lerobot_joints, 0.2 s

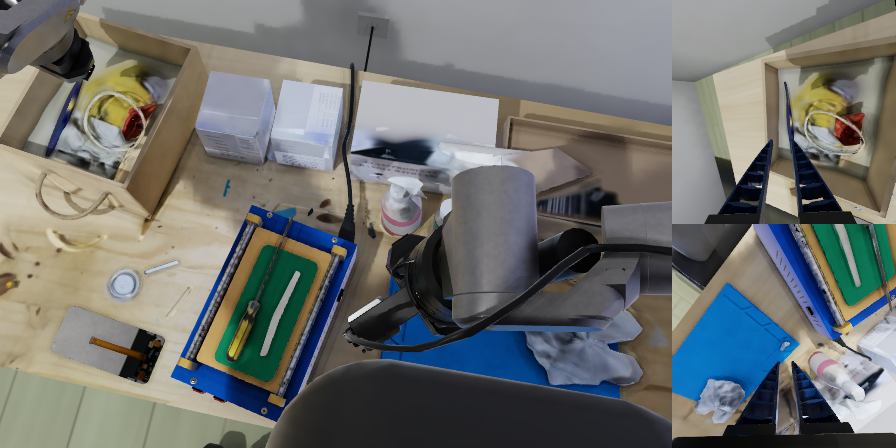R joints -98 -52 95 -123 99 -62 53, 289 -52 148, 6 10 -99, 71 69 12, 16. L joints -87 69 -97 -64 -97 -60 -102, 509 485 178, 25 37 -89, -12 -91 -41, 25. Camera 131 23 848, 31 5 -95, 17 -99 0
{"right_j1.pos": -98.4, "right_j2.pos": -51.8, "right_j3.pos": 95.2, "right_j4.pos": -123.0, "right_j5.pos": 99.5, "right_j6.pos": -61.5, "right_j7.pos": 52.8, "right_grip.pos": 16, "left_j1.pos": -86.8, "left_j2.pos": 69.3, "left_j3.pos": -96.5, "left_j4.pos": -64.5, "left_j5.pos": -96.6, "left_j6.pos": -60.4, "left_j7.pos": -102.4, "left_grip.pos": 25}

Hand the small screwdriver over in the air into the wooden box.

{"right_j1.pos": -96.9, "right_j2.pos": -56.3, "right_j3.pos": 96.3, "right_j4.pos": -123.8, "right_j5.pos": 100.7, "right_j6.pos": -60.7, "right_j7.pos": 55.0, "right_grip.pos": 17, "left_j1.pos": -86.8, "left_j2.pos": 69.3, "left_j3.pos": -96.5, "left_j4.pos": -64.5, "left_j5.pos": -96.6, "left_j6.pos": -60.4, "left_j7.pos": -102.4, "left_grip.pos": 26}
